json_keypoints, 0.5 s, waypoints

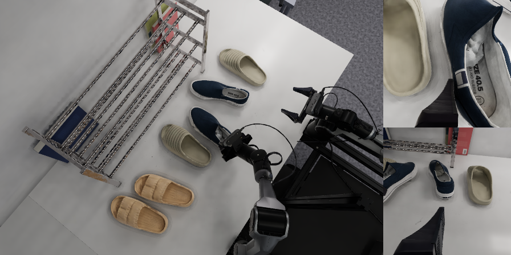R 170 -290 142, 93 5 -37, 9 -99 9, 100. L 282 -19 61, 60 -15 -78, -24 -97 1, 72. Camera 266 277 1193, 15 -22 -96, -82 -58 0
{"right": {"points": [58.2, -296.4, 185.5, 164.4, -230.9, 136.5, 175.0, -349.8, 146.9]}, "left": {"points": [209.4, -0.4, 154.8, 271.0, -63.5, 61.4, 292.6, 25.6, 60.5]}}

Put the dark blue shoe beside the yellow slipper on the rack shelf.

{"right": {"points": [58.2, -296.4, 185.6, 164.5, -230.9, 136.6, 175.0, -349.8, 147.0]}, "left": {"points": [229.5, 19.9, 229.2, 300.4, -20.5, 137.7, 310.6, 29.0, 137.7]}}
